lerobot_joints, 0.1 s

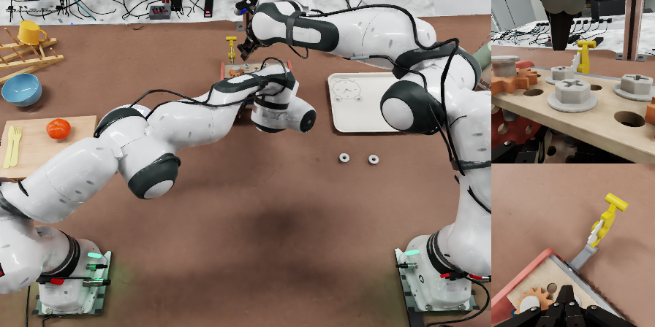R joints 31 47 7 -67 14 131 -14, 643 14 181, 9 38 -92, 68 -70 -22, 0. L joints -61 68 6 -56 63 106 -111, 605 6 82, 76 48 -44, 47 -87 -15, 32. Camera -188 -2 1049, 44 2 -90, -1 -100 -2
{"right_j1.pos": 31.4, "right_j2.pos": 47.0, "right_j3.pos": 6.8, "right_j4.pos": -67.1, "right_j5.pos": 14.1, "right_j6.pos": 131.3, "right_j7.pos": -13.7, "right_grip.pos": 0, "left_j1.pos": -60.8, "left_j2.pos": 67.6, "left_j3.pos": 6.0, "left_j4.pos": -55.9, "left_j5.pos": 62.6, "left_j6.pos": 105.8, "left_j7.pos": -111.2, "left_grip.pos": 35}

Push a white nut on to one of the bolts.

{"right_j1.pos": 31.4, "right_j2.pos": 46.8, "right_j3.pos": 6.9, "right_j4.pos": -68.1, "right_j5.pos": 14.2, "right_j6.pos": 132.3, "right_j7.pos": -13.9, "right_grip.pos": 0, "left_j1.pos": -60.8, "left_j2.pos": 67.6, "left_j3.pos": 6.0, "left_j4.pos": -55.9, "left_j5.pos": 62.6, "left_j6.pos": 105.8, "left_j7.pos": -111.2, "left_grip.pos": 0}
